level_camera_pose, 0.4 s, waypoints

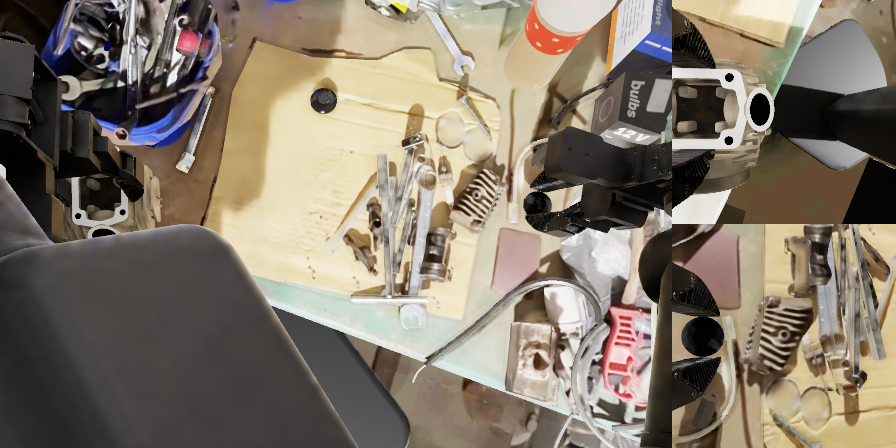R 269 854 179, -36 93 8, 21 0 98, 37. L -289 798 180, 2 99 -17, -100 0 -10, 68. Camera 901, 0 98 17, 100 0 0
R567713295464593508521500598037 L428700295502599483400500490068

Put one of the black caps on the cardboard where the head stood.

R566710295465593507520500598000 L426706295502598482400500491086
